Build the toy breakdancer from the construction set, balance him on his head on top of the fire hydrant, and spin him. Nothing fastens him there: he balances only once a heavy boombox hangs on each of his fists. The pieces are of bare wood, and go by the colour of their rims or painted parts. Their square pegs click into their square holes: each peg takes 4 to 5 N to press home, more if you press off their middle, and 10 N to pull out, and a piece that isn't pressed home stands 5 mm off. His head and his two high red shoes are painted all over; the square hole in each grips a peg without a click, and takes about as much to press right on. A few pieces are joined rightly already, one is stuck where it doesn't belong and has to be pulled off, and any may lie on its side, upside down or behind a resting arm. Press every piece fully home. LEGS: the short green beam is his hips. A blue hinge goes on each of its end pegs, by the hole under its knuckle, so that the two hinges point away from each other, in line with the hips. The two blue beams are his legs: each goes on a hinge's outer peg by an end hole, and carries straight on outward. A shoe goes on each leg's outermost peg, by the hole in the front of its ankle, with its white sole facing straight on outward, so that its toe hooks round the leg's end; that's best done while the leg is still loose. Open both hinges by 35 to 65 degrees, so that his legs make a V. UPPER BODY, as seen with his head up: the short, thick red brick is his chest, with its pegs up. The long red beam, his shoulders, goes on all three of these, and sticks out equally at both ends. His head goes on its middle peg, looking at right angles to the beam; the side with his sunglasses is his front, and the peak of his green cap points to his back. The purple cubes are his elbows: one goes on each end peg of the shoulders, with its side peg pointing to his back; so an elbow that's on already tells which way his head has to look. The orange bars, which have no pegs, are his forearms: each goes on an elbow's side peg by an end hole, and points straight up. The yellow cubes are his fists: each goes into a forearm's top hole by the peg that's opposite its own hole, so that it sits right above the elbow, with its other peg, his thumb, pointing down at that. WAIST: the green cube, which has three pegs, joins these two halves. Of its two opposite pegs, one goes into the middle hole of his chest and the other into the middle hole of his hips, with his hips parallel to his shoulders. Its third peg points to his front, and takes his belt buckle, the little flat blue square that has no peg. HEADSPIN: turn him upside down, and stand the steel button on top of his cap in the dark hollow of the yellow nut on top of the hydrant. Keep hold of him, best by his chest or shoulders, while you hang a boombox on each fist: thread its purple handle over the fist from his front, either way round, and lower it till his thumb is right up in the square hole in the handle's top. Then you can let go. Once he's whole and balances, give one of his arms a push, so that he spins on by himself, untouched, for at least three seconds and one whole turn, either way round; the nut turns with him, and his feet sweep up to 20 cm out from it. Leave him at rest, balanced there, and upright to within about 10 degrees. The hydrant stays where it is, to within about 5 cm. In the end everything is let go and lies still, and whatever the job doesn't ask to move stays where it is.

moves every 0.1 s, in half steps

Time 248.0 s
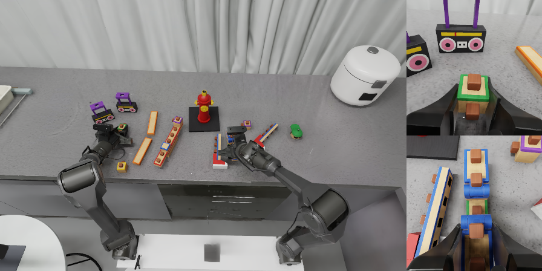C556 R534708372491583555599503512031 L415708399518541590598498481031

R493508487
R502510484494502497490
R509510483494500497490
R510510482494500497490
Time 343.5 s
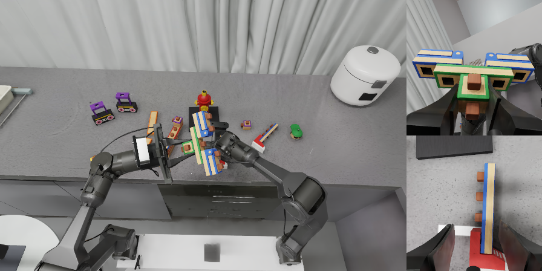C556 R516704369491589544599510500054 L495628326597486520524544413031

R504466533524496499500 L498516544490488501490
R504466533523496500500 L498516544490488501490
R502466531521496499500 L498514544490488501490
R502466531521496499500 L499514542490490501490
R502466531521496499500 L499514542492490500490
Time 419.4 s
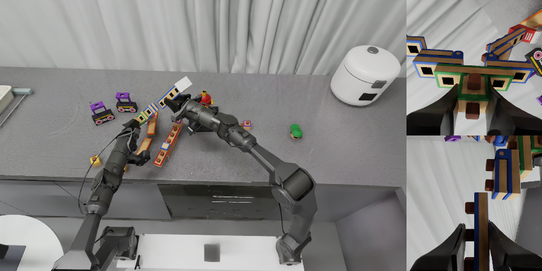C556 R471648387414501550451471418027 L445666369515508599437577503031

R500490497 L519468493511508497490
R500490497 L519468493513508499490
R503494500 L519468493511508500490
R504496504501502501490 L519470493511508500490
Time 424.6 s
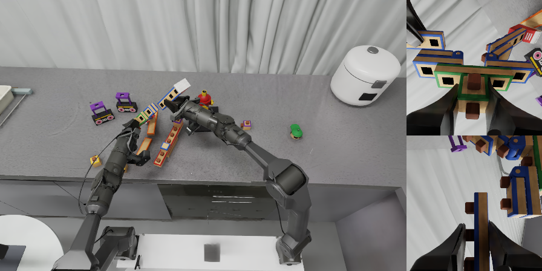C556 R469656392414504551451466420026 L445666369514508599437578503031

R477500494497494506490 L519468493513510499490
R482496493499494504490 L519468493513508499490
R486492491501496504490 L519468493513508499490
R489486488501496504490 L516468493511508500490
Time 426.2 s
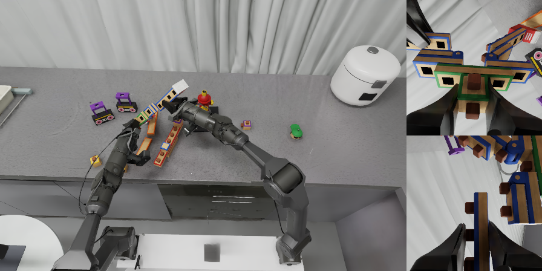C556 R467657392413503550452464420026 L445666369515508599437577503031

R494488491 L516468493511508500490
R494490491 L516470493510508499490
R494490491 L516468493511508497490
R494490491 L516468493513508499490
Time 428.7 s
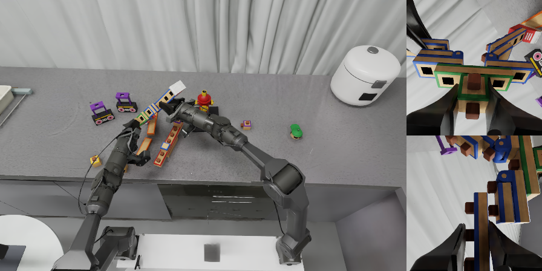C556 R465656390412502547455464418026 L445666369515508599437578503031

R503488497 L519466493513508499490
R503488497 L519466493513508499490
R501488496 L516468493513508499490
R501488496 L516468493511508500490
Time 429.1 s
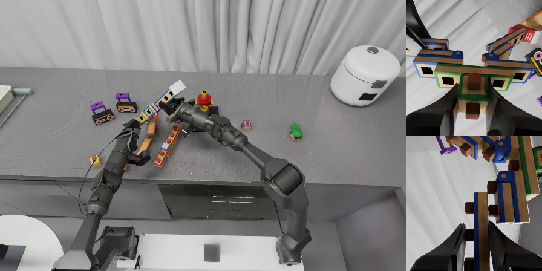C556 R465655389412502547455464418026 L445666369515508599437578503031

R503490497 L516468493511508500490
R503492497 L519468493513508499490
R503492497 L516468493513508499490
R503492497 L516468493513508499490
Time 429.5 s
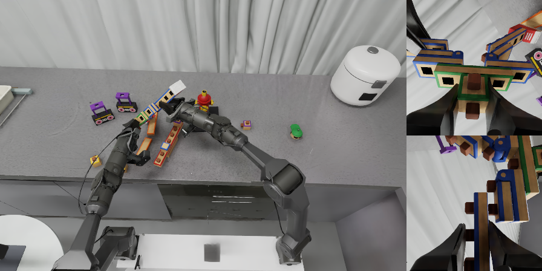C556 R465655389412502547455464418026 L445666369515508599437578503031

R501494499 L516468493513508499490
R501494499 L519468493511508500490
R501494499 L519468493511508500490
R501494499 L516468493511508500490
R501494499 L517468495513508499490
R500494497 L517468495513508499490
R500494497 L516468493513508499490
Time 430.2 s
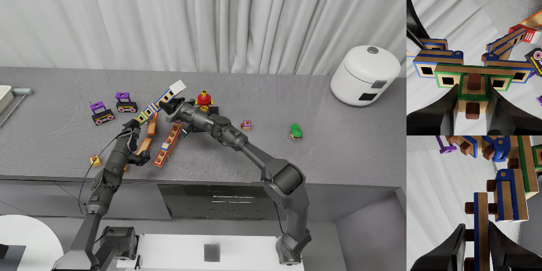C556 R465655389412502547455464418026 L445666369514508599437578503031

R501494499 L519468493513508499490
R501494499 L519468493513508499490
R501492499 L519468493511510500490
R500490500504500501490 L519470493511510500490
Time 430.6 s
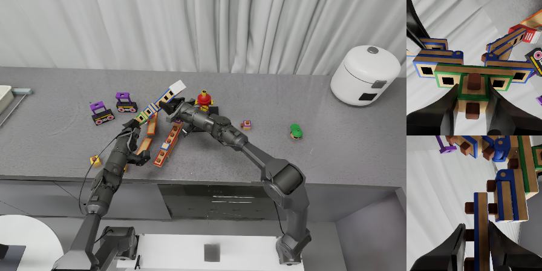C556 R465655389412502547455465418026 L445666369515508599437578503031

R499490496 L519470493510510499490
R497490494 L519466493513508499490
R496492493 L519466493513508499490
R497492491499498501490 L516466493513508499490
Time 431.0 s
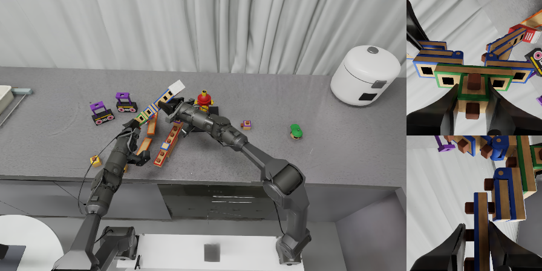C556 R465654389412501547456466417026 L445666369515508599437577503031

R500492494 L517468495513508499490
R500494497 L517468495513508499490
R500494497 L519468493511508500490
R501494499 L519468493511508497490
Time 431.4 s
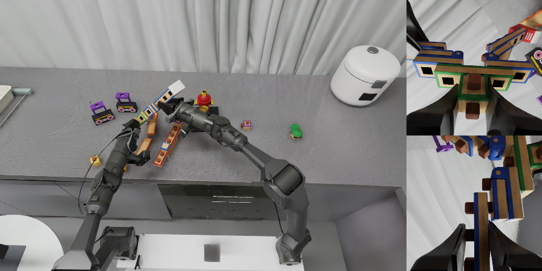C556 R464654388412501547456464418026 L445666369515508599436577503031

R501494499 L519470493511508497490
R501494499 L519470493511508497490
R501494499 L519470493511508497490
R501496499 L519470493511508500490
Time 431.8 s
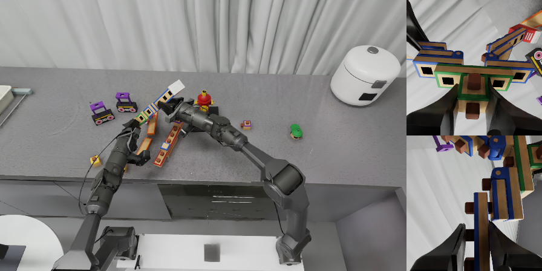C556 R464654388411501546456465417026 L445666369515508599437578503031

R500496497 L517470495511508500490
R501496499 L517470495511508500490
L519470493510508499490
L519470493510508499490
R501496499 L517470495511508500490
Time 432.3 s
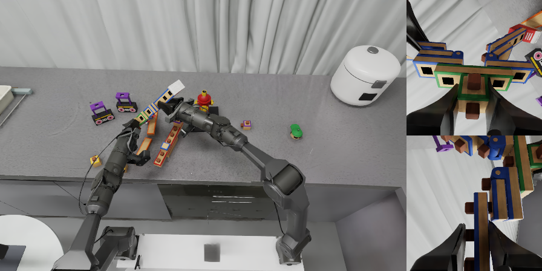C556 R464654388411501546456465417026 L445666369515508599437578503031

R501496499 L516470493511508500490
R500496497 L516468493511508500490
L517468495511508500490
L517468495511508500490
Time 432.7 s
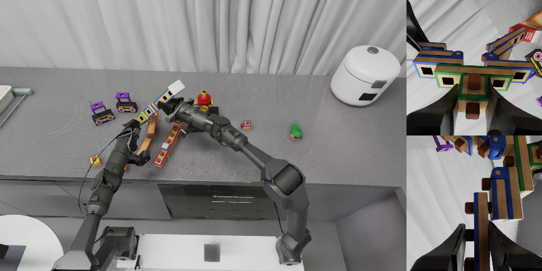C556 R464654388411501546456465417026 L445666368515508599437578503031

L516468493511508500490
L516468493511508500490
L516468493511508500490
L517470495513508502490
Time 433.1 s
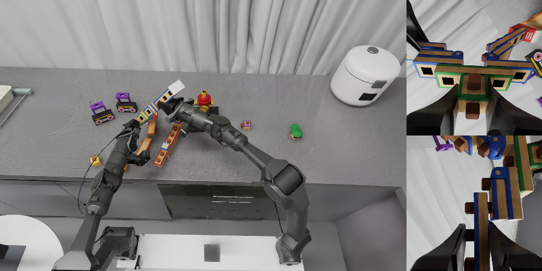C556 R464653388411501546456465417026 L445666368515508599438578503031

L517470495513508502490
L516470496513508502490
L517472495511508500490
L517472495510508499490
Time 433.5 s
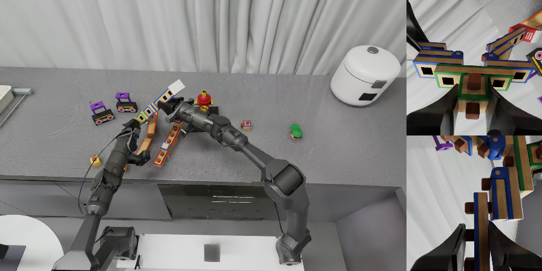C556 R464653388411501546456465417026 L445665368515507599437578504031

L514472495511508500490
R489486477503494503490 L517480497508508500490
R480472459504488507490 L518486499507508502490
R478470454504488507490 L518488499506508503490
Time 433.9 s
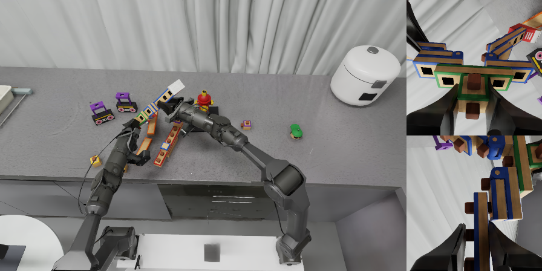C556 R464652388411501546456466417026 L445665368515507599437578504031

R471462444504484510490 L517494500504508504490
R466458436503480511490 L517500503503508503490
R462454429504478513490 L517502503501508504490
R460452427504476513490 L517504503501508504490
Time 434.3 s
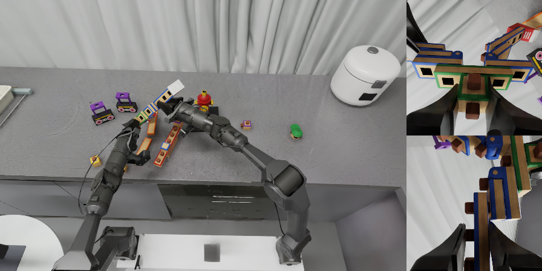C556 R464652387412501547456466417026 L445665368515507599438578504031

R459450423505474514490 L518506505500508506490
R456446417504472516490 L518508505500508506490
R456446420505474514490 L518508505500508506490
R456446420505474514490 L518506505500508506490
R455444416504472516490 L518508505500508506490
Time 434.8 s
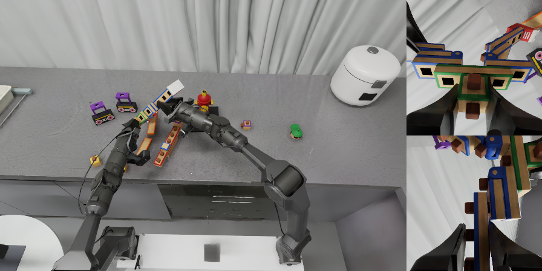C556 R464652387412501547455466417026 L445665368515507599438578504031

R454440411505470517490 L518510505500508506490
R451438406505468517490 L518512505498510507490
R448434403507468519490 L520512503498510507490
R447434401507466519490 L520512503499508504490
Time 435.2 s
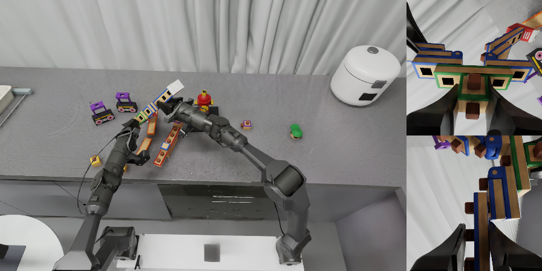C556 R464652387412501547455466417026 L445665368515507599438578504031

R449434401507466519490 L520512503500508506490
R449434401507466519490 L521512505498508507490
R449436401507466519490 L521514505498510507490
R449438401507466519490 L521514502498510507490
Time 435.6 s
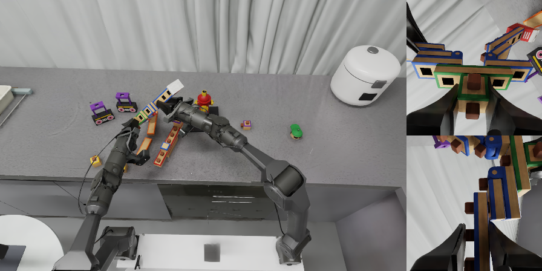C556 R464651387412501547455466417026 L445665369515507599438578504031

R449438401507466519490 L521512502498510507490
R449438401507466519490 L521512502498510507490
R449438401505466517490 L521512502498510507490
R449438401505466517490 L521512502498510507490
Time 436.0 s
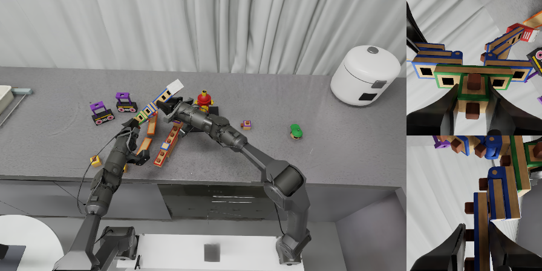C556 R464652387412501547455466417026 L445665368515507599438578504031

R449438401505466517490 L521512502498508507490
R449438401507466519490 L521512502498508507490
R449436401507466519490 L521514505498510507490
R449436401507466519490 L521514505498510507490
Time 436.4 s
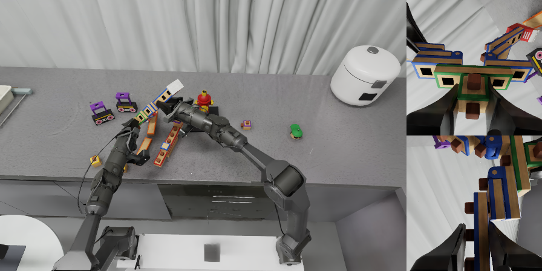C556 R464652387412501547455466417026 L445665369515507599438578504031

R449438401507466519490 L521512502498510507490
R449438401507466519490 L521510502501510507490
R449436401507466519490 L521512502501510507490
R456446414505470517490 L521506502501510507490
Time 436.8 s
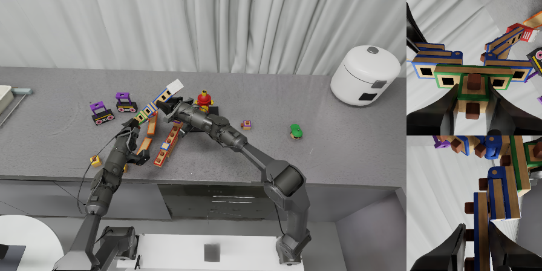C556 R464651387412501547455466417026 L445665369515507599438578504031

R462454426505474514490 L521502499503510506490
R463458430504474513490 L521502499503508506490
R460456427501472510490 L521504502503510509490
R458452424501470507490 L520508503504512513490
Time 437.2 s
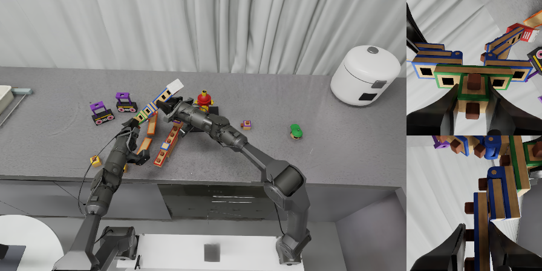C556 R464651387412501547456465417026 L445664369515506599437578504031

R458452424501470507490 L520510503503512511490
R458456424503472509490 L520510503503512511490
R458462424503474514490 L520516503497510508490
R459464423504474518490 L521518502496508504490
